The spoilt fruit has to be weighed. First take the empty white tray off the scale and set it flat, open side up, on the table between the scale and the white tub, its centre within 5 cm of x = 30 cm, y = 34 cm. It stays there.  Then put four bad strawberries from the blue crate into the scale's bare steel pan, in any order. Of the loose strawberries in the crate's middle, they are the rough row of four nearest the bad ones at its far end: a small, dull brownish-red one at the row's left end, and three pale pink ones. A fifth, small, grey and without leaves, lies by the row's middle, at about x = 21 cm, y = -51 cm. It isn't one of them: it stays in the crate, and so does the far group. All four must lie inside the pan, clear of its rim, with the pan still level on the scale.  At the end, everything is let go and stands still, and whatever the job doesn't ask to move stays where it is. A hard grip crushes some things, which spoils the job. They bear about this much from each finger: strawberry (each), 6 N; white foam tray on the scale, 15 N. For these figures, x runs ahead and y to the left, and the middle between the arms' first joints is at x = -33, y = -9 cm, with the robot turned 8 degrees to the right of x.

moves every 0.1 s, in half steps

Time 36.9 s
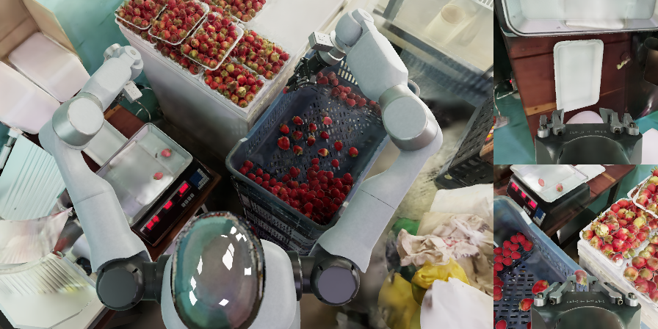C571 R523763410447584490486502599016e584677334 L365796409450586491442459430060e395683339

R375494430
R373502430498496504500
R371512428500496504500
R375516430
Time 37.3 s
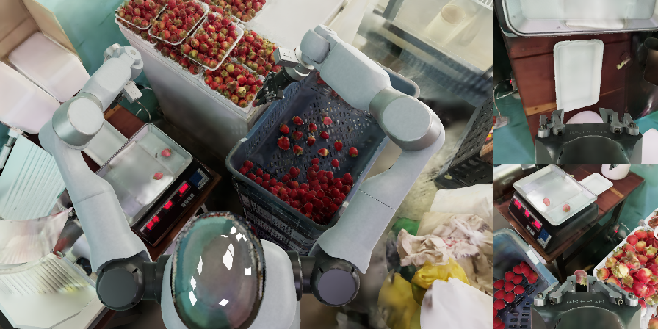C571 R497764398445583490485502599016e582671333 L365796409450586491442459430060e395683339

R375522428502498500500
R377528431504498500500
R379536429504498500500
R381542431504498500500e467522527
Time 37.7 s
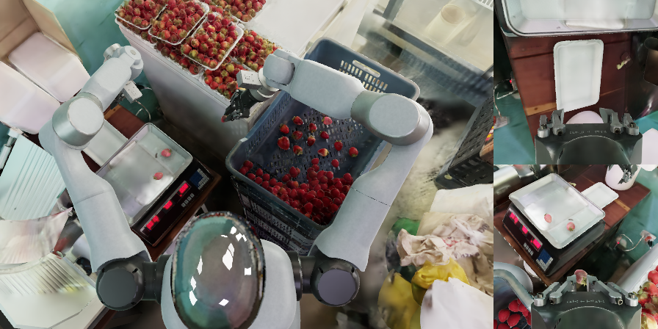C571 R475769388445583494486497599016e576670335 L365796409450586491442459430060e395683339

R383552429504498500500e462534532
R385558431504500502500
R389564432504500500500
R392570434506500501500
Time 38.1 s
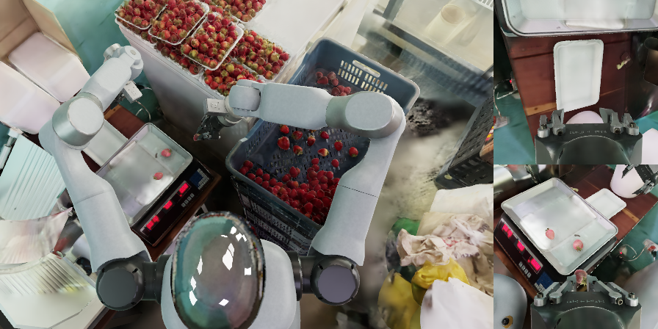C571 R449781376444583501488491599016e565678343 L365796409450586491442459430060e395683339

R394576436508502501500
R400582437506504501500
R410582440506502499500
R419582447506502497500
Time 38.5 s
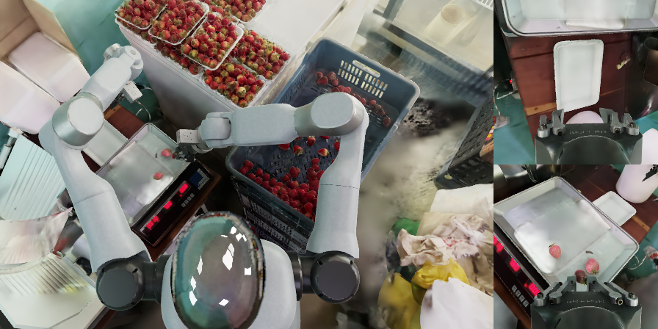C571 R431795367444582507490485598016e551688349 L365796409450586491442459430060e395683339

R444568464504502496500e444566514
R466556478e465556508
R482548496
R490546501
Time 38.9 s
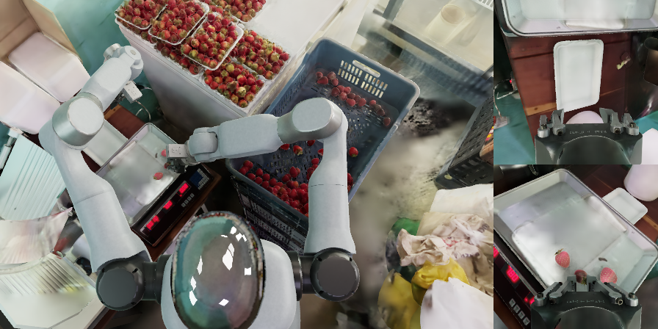C571 R422808362445583509491483598016e542699351 L365796409450586491442459430060e395683339

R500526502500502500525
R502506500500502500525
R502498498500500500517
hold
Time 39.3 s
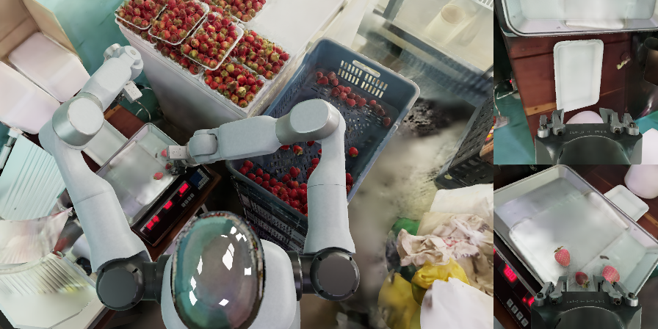C571 R422810362445583510491483598040e541701352 L365796409450586491442459430060e395683339

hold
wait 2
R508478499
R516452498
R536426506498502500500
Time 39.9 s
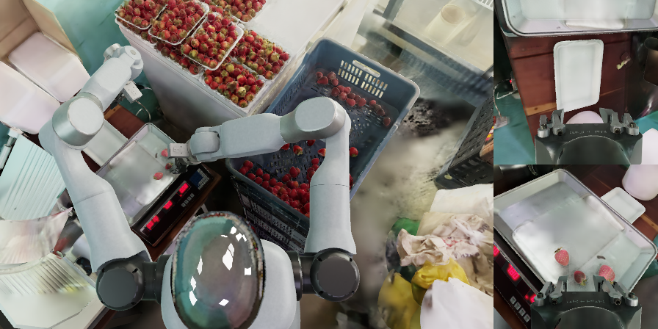C571 R424806362445583510492483598040e543697351 L365796409450586491442459430060e395683339

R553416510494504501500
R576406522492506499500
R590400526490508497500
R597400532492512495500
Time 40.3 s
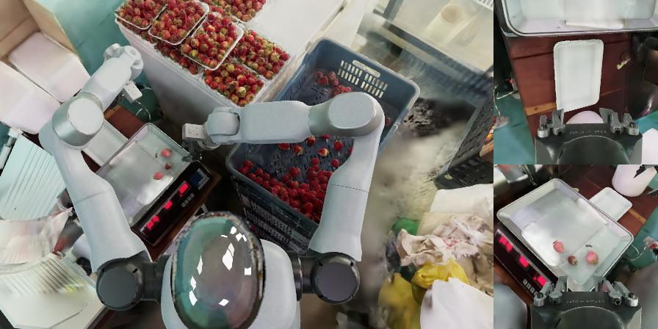C571 R438787365446584506495489599040e559684347 L365796409450586491442459430060e395683339

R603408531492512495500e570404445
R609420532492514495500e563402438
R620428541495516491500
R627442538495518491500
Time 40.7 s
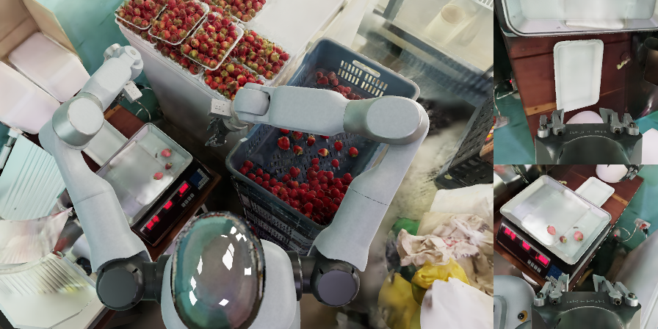C571 R464769373451587507506496600040e575666334 L365796409450586491442459430060e395683339

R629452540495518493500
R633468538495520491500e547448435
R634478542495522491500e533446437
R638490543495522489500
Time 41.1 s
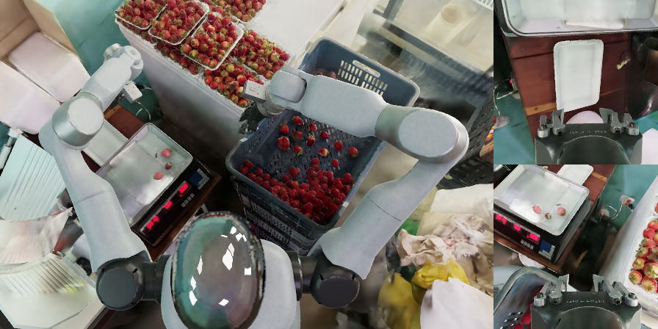C571 R491763380458590509520500598040e586658321 L365796409450586491442459430060e395683339

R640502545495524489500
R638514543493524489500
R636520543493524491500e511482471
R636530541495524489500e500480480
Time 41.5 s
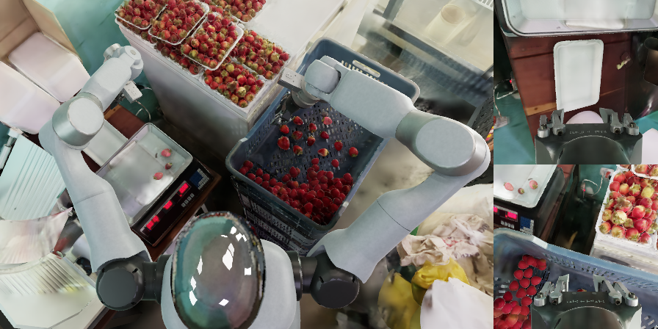C571 R515765387464593510534503594040e591656315 L365796409450586491442459430060e395683339

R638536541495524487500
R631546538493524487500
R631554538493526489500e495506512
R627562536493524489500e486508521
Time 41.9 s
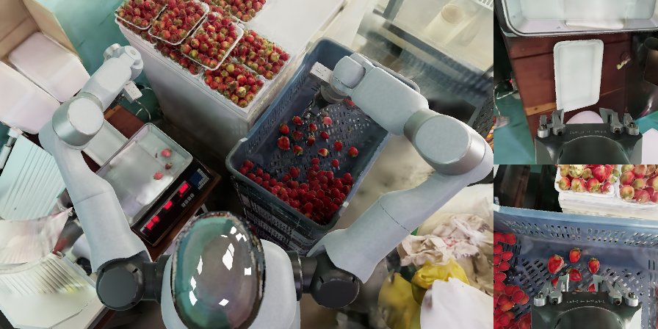C571 R545776396475596512551503586040e592657315 L365796409450586491442459430060e395683339

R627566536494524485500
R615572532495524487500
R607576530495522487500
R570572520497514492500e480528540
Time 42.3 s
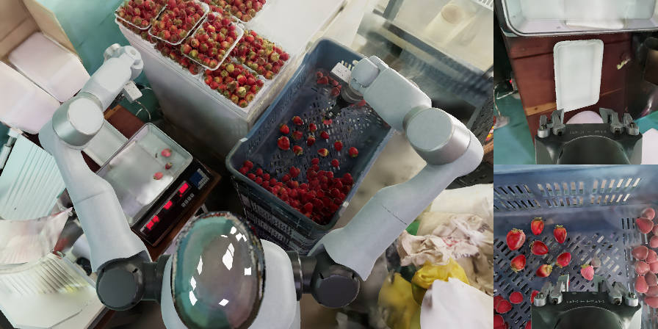C571 R565788401485598511563501578040e591663320 L365796409450586491442459430060e395683339

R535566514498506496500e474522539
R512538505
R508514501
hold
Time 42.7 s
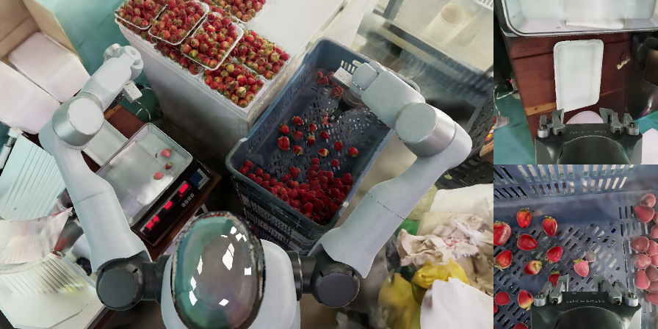C571 R570797402487599511565501576040e588665325 L365796409450586491442459430060e395683339

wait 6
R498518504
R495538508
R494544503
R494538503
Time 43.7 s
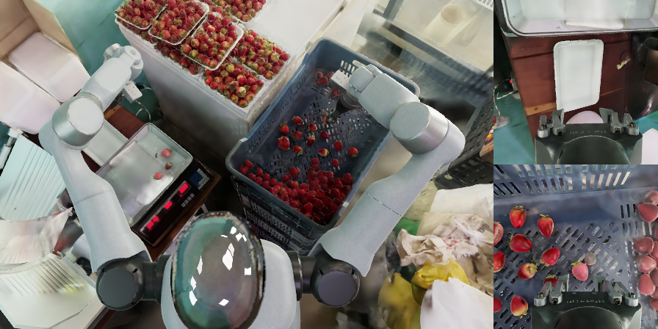C571 R569803404487599511565500576040e587669328 L365796409450586491442459430060e395683339

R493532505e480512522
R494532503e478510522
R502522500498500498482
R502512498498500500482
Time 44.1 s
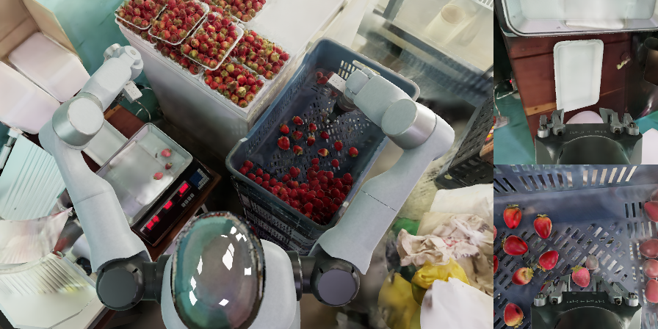C571 R568808405487599511565500576030e584671331 L365796409450586491442459430060e395683339

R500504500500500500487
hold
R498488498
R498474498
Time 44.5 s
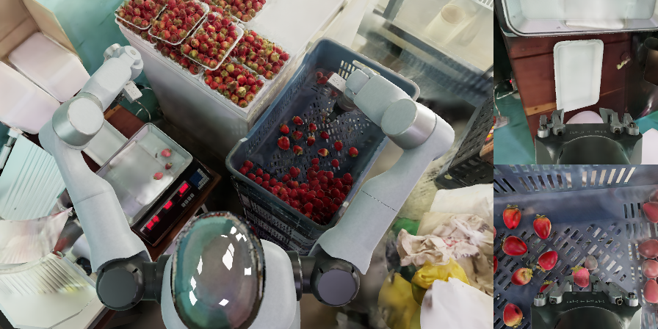C571 R568807405487598511565500576023e584670331 L365796409450586491442459430060e395683339

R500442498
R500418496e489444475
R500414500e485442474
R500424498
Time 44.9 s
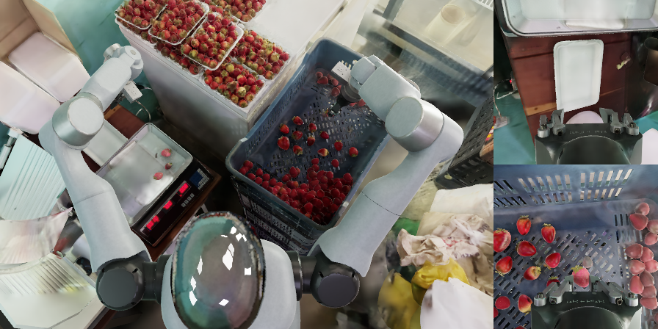C571 R568792405487598511565500576023e582662327 L365796409450586491442459430060e395683339

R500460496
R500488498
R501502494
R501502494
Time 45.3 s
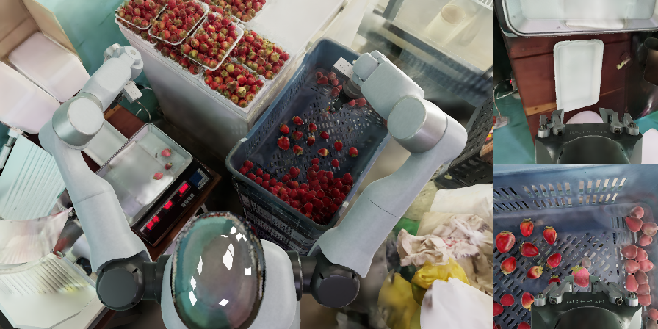C571 R568788405487598512565500576023e582659325 L365796409450586491442459430060e395683339

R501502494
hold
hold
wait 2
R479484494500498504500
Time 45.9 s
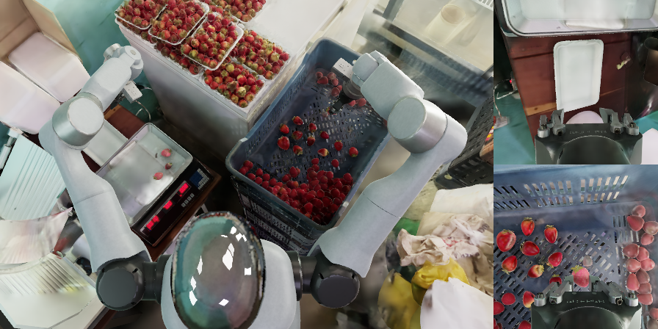C571 R568788404486598511565501576023e582658325 L365796409450586491442459430060e395683339

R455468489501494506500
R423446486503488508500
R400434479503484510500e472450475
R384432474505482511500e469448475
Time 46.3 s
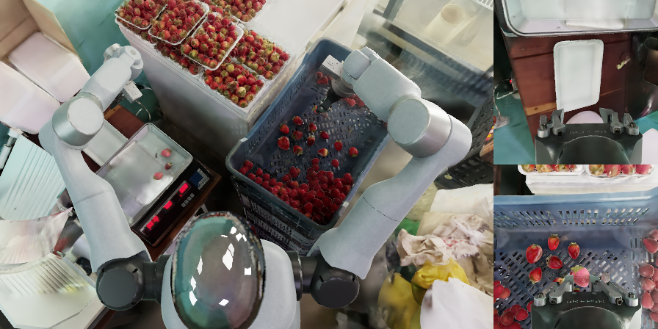C571 R554779401480597511559503580023e580652321 L365796409450586491442459430060e395683339

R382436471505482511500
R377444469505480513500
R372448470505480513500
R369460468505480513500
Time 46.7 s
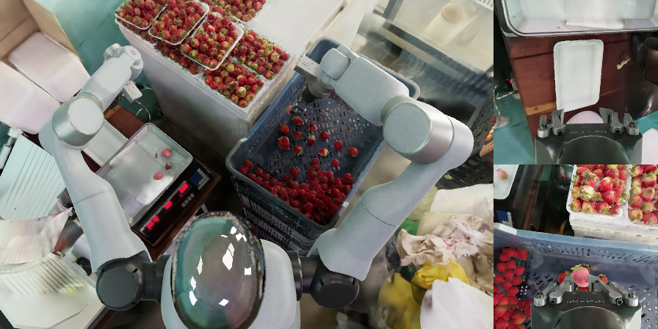C571 R527767394470595510546505588023e575645317 L365796409450586491442459430060e395683339

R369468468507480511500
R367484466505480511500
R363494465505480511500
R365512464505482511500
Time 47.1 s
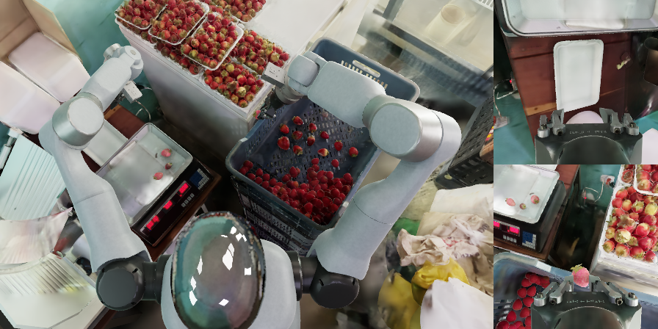C571 R500764388462592510534504594023e568643319 L365796409450586491442459430060e395683339

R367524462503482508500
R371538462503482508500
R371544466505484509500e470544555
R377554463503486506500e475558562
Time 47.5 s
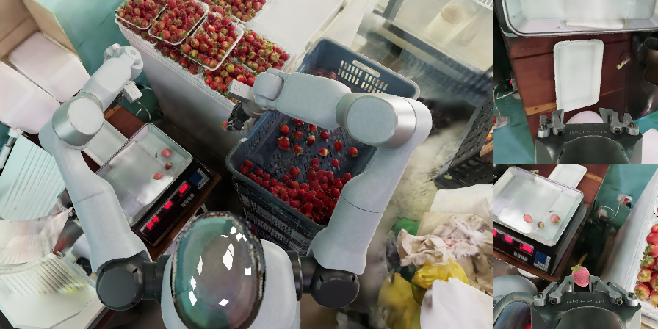C571 R474771382456589509523502597023e560649328 L365796409450586491442459430060e395683339

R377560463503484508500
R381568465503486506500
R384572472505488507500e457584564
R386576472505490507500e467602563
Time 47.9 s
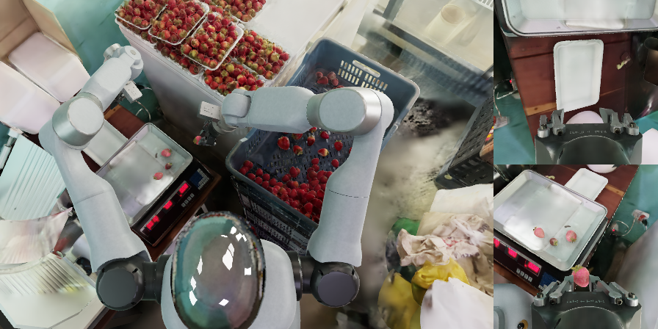C571 R453784376452588508514499599023e552661339 L365796409450586491442459430060e395683339

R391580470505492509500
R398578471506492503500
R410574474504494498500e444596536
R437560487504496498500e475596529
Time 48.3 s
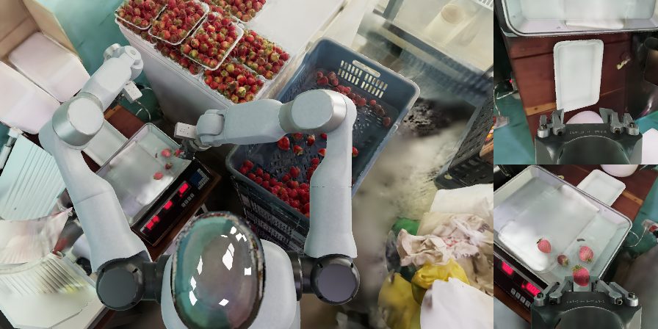C571 R433802370451587509508495600023e540680348 L365796409450586491442459430060e395683339

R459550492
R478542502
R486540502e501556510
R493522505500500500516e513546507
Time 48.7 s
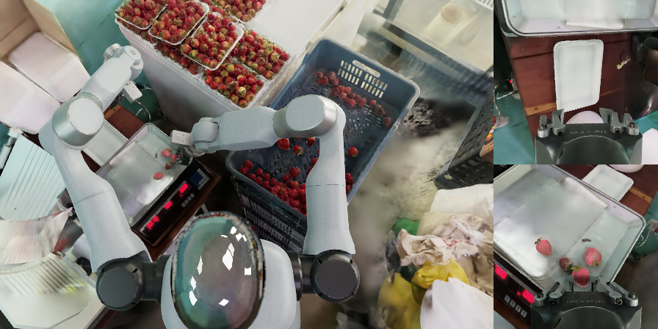C571 R429811369451587508507494600025e538692351 L365796409450586491442459430060e395683339

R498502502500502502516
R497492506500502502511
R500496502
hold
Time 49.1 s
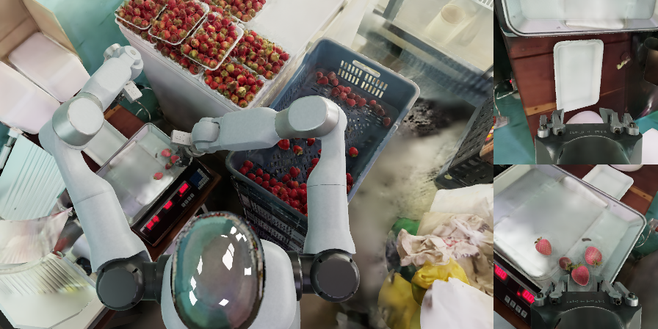C571 R429810369451587508508495600038e540694351 L365796409450586491442459430060e395683339

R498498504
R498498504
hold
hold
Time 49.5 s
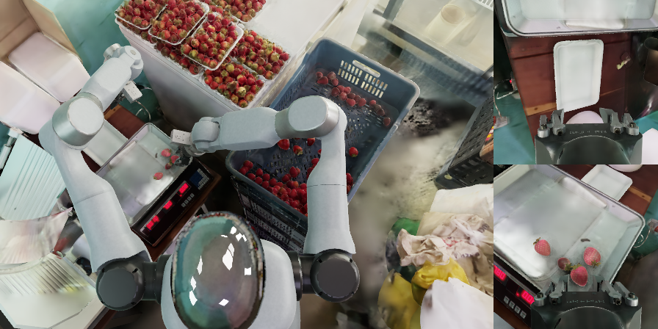C571 R428810370451587509508495600038e540694351 L365796409450586491442459430060e395683339

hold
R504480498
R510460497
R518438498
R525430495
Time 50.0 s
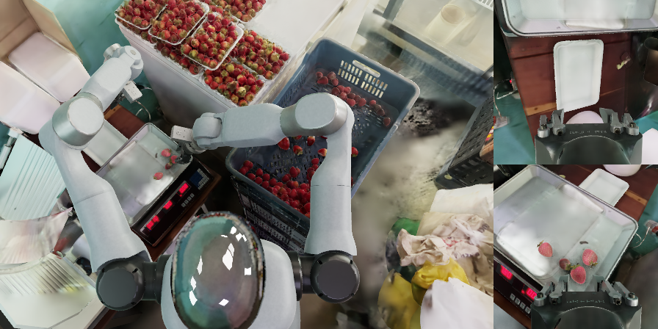C571 R430803369451587508508495600038e543689350 L365796409450586491442459430060e395683339

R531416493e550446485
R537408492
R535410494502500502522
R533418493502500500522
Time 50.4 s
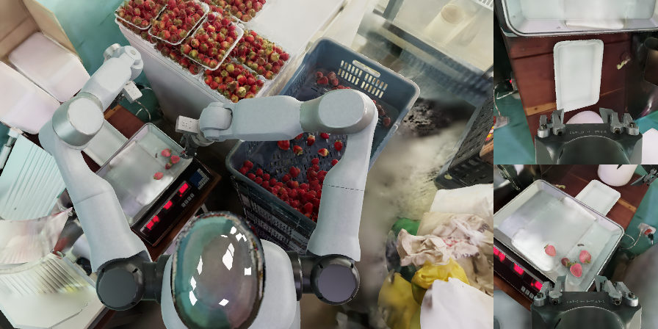C571 R438784368451587509509495599050e553677346 L365796409450586491442459430060e395683339

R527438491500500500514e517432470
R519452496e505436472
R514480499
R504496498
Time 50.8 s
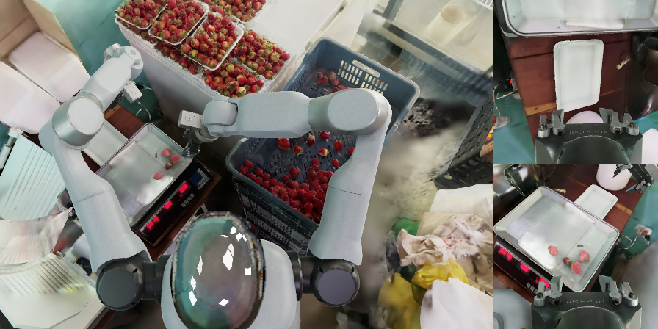C571 R441776368451587509509494599058e556668342 L365796409450586491442459430060e395683339

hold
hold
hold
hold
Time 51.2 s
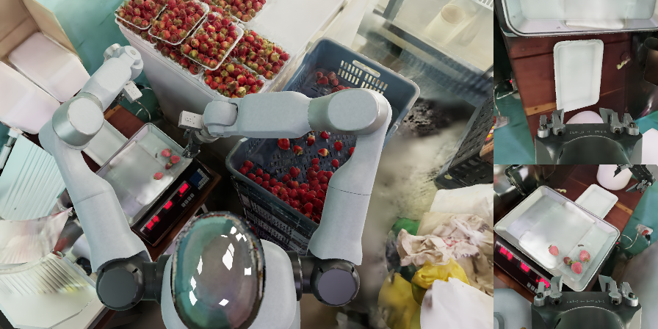C571 R441776367451587509508494599058e556668342 L365796409450586491442459430060e395683339

hold
hold
hold
hold
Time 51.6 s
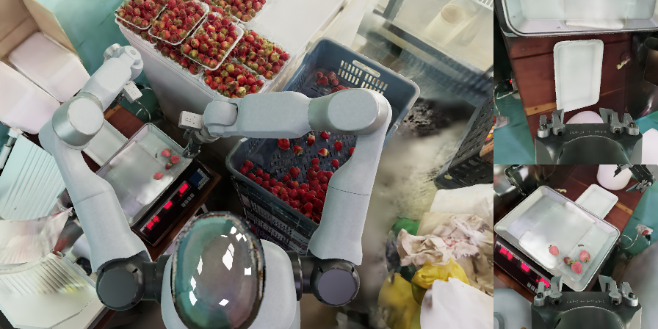C571 R441776367451587509508495599058e556668342 L365796409450586491442459430060e395683339

hold
hold
hold
hold
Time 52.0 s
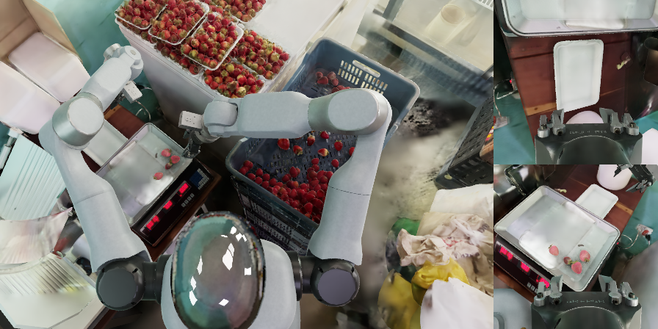C571 R441776367451587509508495599058e556668342 L365796409450586491442459430060e395683339

done
